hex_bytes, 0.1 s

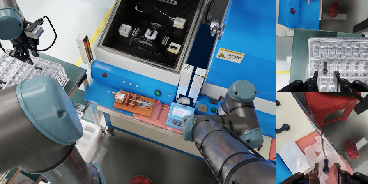R 312 919 402, 0 100 0, -86 0 -51, 34. L -388 694 600, 0 100 0, -32 0 -95, 34. Camera 937, 0 84 54, 100 0 0

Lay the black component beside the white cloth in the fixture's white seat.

7F57FF7F78067F97F89B48008008008008008009D6
